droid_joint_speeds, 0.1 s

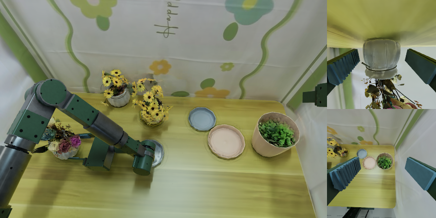R joints 92 113 -97 -109 36 -44 158, 386 -363 403, 56 2 -83, 4 -100 0, 86. L joints -11 102 48 -98 -103 109 -4, 389 316 35, 9 94 -34, -100 9 0, 86. Camera 64 -17 818, 55 3 -84, 6 -100 0

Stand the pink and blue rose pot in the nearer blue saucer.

[0.00, 0.00, 0.00, 0.00, 0.00, 0.00, 0.00, 0.00, 0.00, -0.12, 0.07, -0.10, 0.09, -0.06, -0.01, 0.01]
